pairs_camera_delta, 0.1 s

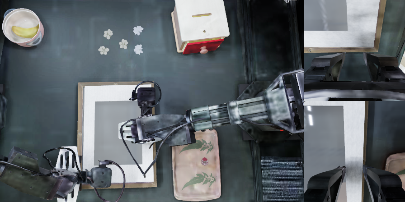R -14 96 740, -1 16 99, 100 -3 1, 30. L -222 204 725, -3 15 99, 2 99 -15, 37. Camera 810, 4 -14 -99

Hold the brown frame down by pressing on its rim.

R: position x=-4 y=+3 z=+4 rotation rx=+0.2 ry=-0.6 rz=+0.2 grip=-10 | L: position x=+0 y=+0 z=+0 grip=-1
